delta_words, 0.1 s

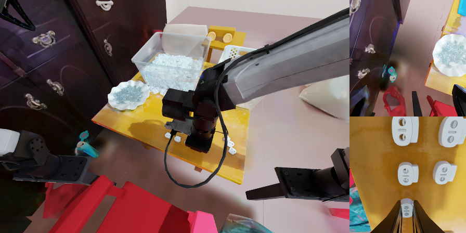R 71 404 174, 3 100 -1, 39 -1 92, 16. L -429 113 384, 2 89 45, 100 1 -6, 98. Camera 425, -2 81 59, 100 2 0

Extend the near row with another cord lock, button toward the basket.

R left 3 down 4 away 1 cw 1 tipleft 1 close 2 L right 0
